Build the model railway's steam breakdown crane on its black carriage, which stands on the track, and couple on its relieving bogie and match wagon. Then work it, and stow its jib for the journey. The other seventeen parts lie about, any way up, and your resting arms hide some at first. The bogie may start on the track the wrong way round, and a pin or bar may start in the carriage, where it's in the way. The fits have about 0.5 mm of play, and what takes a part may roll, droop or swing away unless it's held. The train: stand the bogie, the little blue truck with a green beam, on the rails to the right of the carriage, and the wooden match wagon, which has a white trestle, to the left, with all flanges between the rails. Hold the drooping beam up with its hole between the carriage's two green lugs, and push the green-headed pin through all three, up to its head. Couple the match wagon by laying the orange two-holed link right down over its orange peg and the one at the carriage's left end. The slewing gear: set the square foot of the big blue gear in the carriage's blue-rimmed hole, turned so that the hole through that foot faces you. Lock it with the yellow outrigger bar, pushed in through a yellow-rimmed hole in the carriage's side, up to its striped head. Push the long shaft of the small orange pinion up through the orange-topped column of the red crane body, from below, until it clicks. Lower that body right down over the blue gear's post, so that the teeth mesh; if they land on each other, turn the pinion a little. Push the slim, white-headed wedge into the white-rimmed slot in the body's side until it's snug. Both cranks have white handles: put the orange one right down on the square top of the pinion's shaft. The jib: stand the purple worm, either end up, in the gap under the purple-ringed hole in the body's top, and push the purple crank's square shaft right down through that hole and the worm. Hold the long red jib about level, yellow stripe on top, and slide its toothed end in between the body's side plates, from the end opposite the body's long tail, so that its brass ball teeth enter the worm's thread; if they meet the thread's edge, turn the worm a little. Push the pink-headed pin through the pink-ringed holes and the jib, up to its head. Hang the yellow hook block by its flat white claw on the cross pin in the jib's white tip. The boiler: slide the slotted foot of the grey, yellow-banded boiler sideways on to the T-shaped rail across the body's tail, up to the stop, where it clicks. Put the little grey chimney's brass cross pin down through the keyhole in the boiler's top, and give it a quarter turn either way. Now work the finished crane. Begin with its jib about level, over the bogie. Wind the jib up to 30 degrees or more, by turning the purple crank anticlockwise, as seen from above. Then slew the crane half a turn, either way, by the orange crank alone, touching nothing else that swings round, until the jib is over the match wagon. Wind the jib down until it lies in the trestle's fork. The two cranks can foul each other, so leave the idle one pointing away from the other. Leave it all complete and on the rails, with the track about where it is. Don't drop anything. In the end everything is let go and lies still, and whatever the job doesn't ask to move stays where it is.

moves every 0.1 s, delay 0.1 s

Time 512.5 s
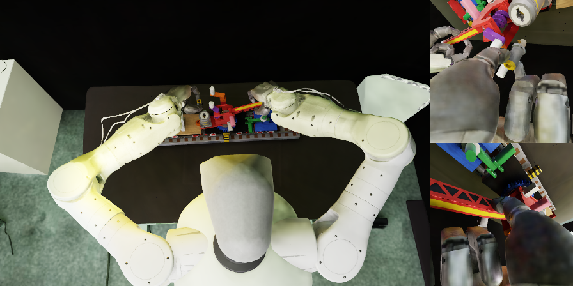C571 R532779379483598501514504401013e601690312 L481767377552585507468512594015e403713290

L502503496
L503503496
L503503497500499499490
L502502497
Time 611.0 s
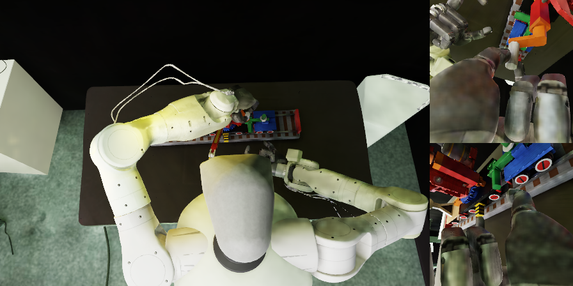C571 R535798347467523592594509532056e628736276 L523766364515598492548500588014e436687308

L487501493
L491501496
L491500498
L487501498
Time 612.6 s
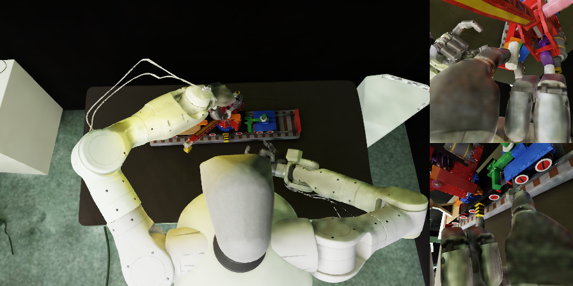C571 R535798347467523592594509532056e628736276 L507766368515598489558500582014e428687305

L504501512500514500490
L507501511500514500490
L510501508500511500490
L512501505500508500490
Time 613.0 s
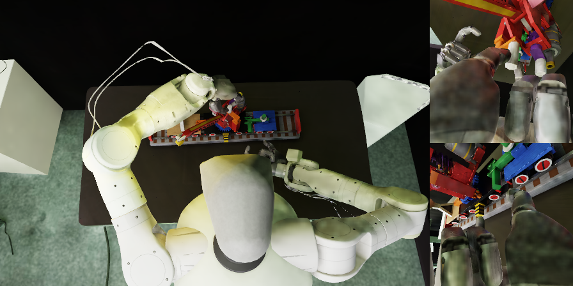C571 R535798347467523592594509532056e628736276 L509766372512598487572500569014e433689308

L513500501500505500490
L514500498500503500490
L509500498
L508501496
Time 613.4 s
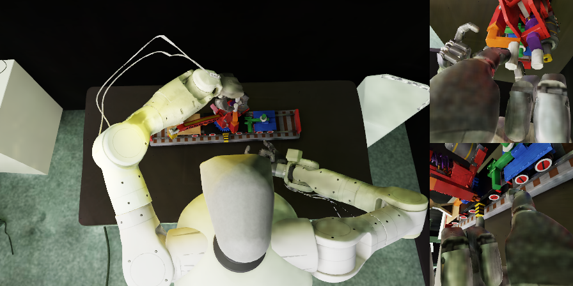C571 R535798347467523592594509532056e628736276 L514766373512598486575500566014e438690310

L509500493
L508500494
L505500492
L505500489
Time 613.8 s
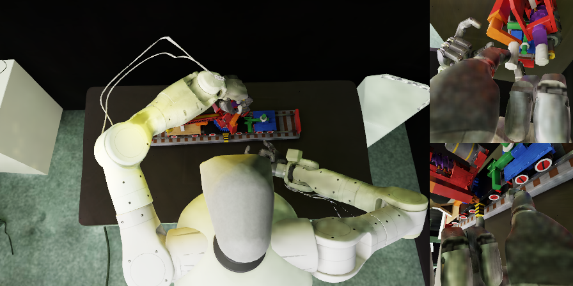C571 R535798347467523592594509532056e628736276 L517766370512598486575500566014e438690310

L504500490
L502500490
L501500488
L500499488
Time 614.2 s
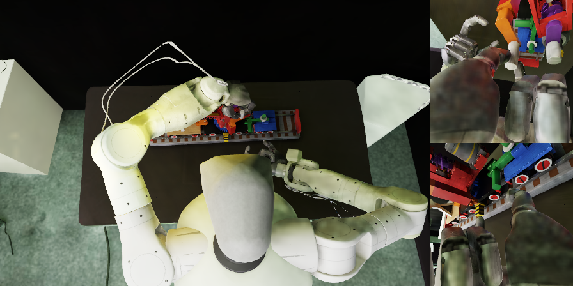C571 R535798347467523592594509532056e628736276 L519767365512598486576500566014e437688309

L498499488
L496500488
L495500487
L497500493
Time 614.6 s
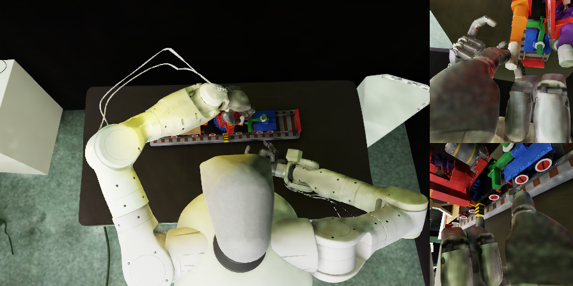C571 R535798347467523592594509532056e628736276 L518766359512598486575500566014e434687307

L495500494
L492500492
L491499492
L493500493
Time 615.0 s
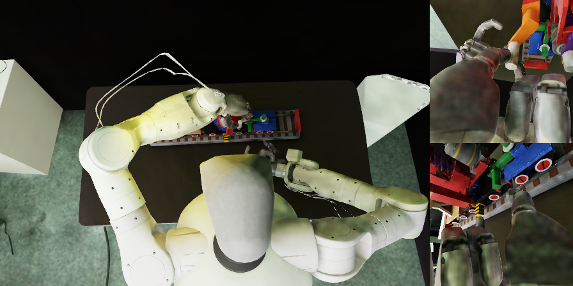C571 R535798347467523592594509532056e628736276 L516766356512598486575500566014e430686305

L493500495e490502497
L492500496e490503497
L492500496
L493500497
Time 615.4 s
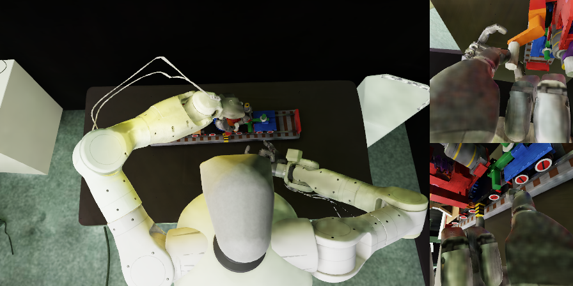C571 R535798347467523592594509532056e628736276 L513766354512598486575500566014e427686304

L493500497
L494500497
L496500498
L496500499
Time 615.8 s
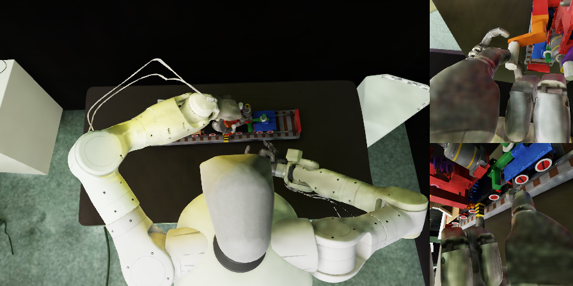C571 R535798347467523592594509532056e628736276 L511766352512598486575500566014e425686302

L495500500
L495500500
L496501499
L496501499
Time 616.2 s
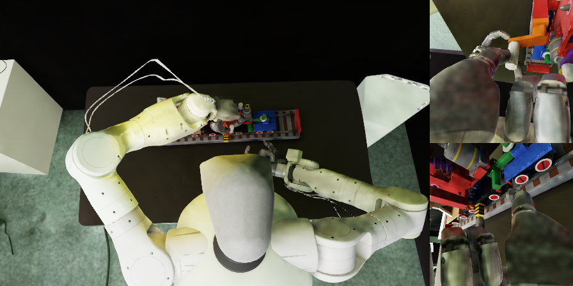C571 R535798347467523592594509532056e628736276 L509766352512598486575500566014e424685302

L496500499
L495500499
L495501499
L496501499
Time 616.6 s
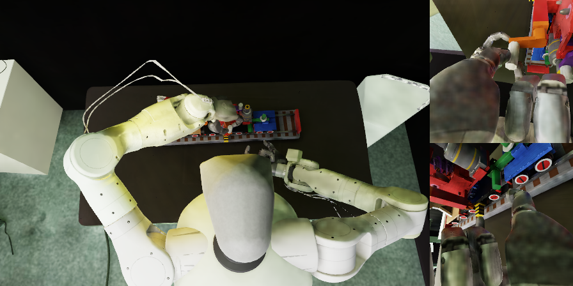C571 R535798347467523592594509532056e628736276 L507766352512598486575500566014e422685301

L496500499
L496500499
L496501499
L496501499
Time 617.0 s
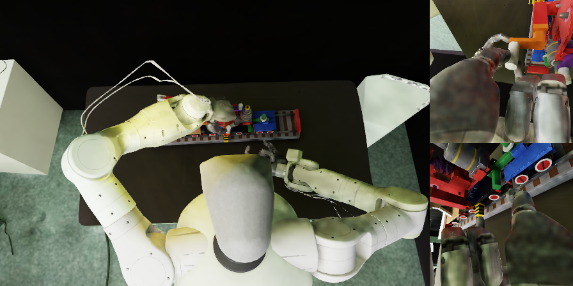C571 R535798347467523592594509532056e628736276 L506766352512598486575500566014e421685300

L497501500
hold
hold
hold
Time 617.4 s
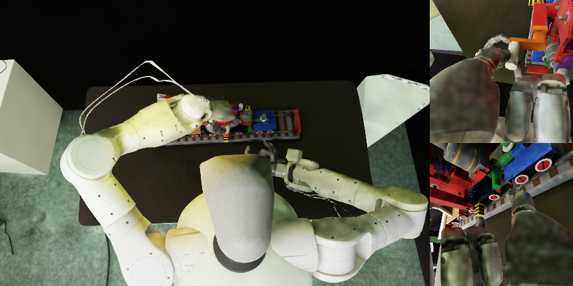C571 R535798347467523592594509532056e628736276 L506766352512598486575500566014e421685300

hold
L500500499500500500514
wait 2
L500500501501500500490
L500500501501500500489
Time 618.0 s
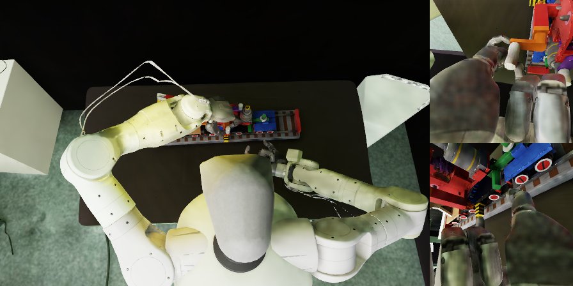C571 R535798347467523592594509532056e628736276 L505766351512598487575500566019e421685300

L500499500500500500495
hold
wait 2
R500497501499498499500 L499499501500500500515
R500494502499497499500 L498498501500500500515
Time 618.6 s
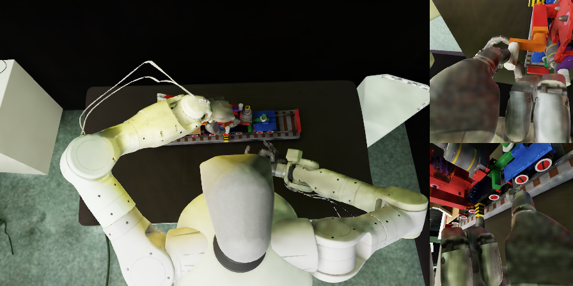C571 R535798347466524591594509533056e628735277 L505766352512598487575500566018e421685300

R500491505500497498500 L498499501500500500511
R499489506499497498500 L499500501500500500505
R499487507499496499500
R499490506500497499500 L499500500
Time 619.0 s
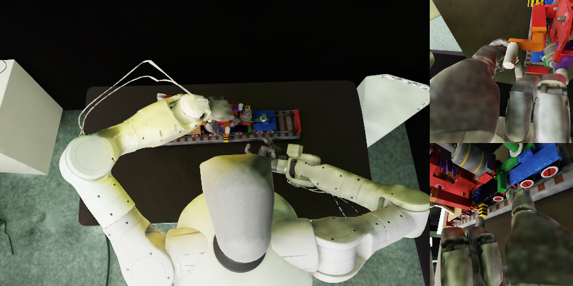C571 R535793349462526589592507538056e628733277 L505766352512598487575500566028e421685300

R499491507500498498500
R498490509499497498500
R498489510499497499500
R499491508
